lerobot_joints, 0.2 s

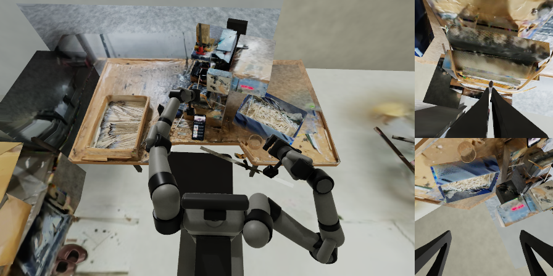R joints 45 70 125 -141 29 -40 -89, 275 -254 436, 76 1 -65, 32 86 39, 89. L joints -62 12 -32 -49 -114 -46 -9, 701 105 250, 67 -22 -71, 16 97 -15, 4. Camera -154 13 1192, 52 2 -86, 2 -100 -1
{"right_j1.pos": 44.8, "right_j2.pos": 70.4, "right_j3.pos": 125.4, "right_j4.pos": -141.1, "right_j5.pos": 29.2, "right_j6.pos": -39.5, "right_j7.pos": -88.7, "right_grip.pos": 99, "left_j1.pos": -62.1, "left_j2.pos": 12.1, "left_j3.pos": -32.2, "left_j4.pos": -48.5, "left_j5.pos": -113.9, "left_j6.pos": -46.3, "left_j7.pos": -9.0, "left_grip.pos": 4}

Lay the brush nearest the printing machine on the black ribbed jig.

{"right_j1.pos": 44.8, "right_j2.pos": 70.4, "right_j3.pos": 125.4, "right_j4.pos": -141.1, "right_j5.pos": 29.2, "right_j6.pos": -39.5, "right_j7.pos": -88.7, "right_grip.pos": 99, "left_j1.pos": -62.4, "left_j2.pos": 9.5, "left_j3.pos": -30.0, "left_j4.pos": -45.0, "left_j5.pos": -118.1, "left_j6.pos": -46.2, "left_j7.pos": -6.7, "left_grip.pos": 0}
